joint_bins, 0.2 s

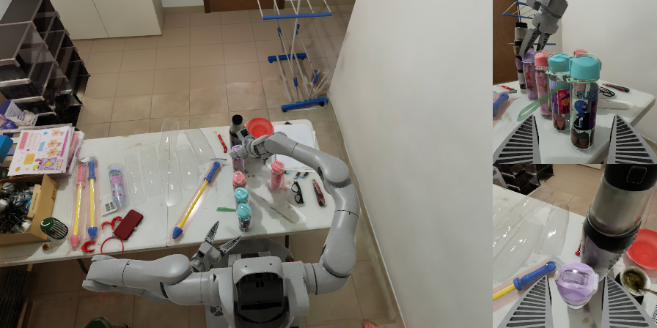R joints 22 -26 -102 -75 114 -40 -24, 712 23 215, 52 31 -80, 50 -86 0, 83. L joints 7 77 153 -122 -18 -44 49, 320 95 142, 76 -60 -24, -62 -78 1, 115. Camera -167 40 1472, 53 -3 -84, -8 -100 -1

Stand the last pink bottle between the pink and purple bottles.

135 111 131 103 138 125 115 180 128 128 128 128 128 128 128 244
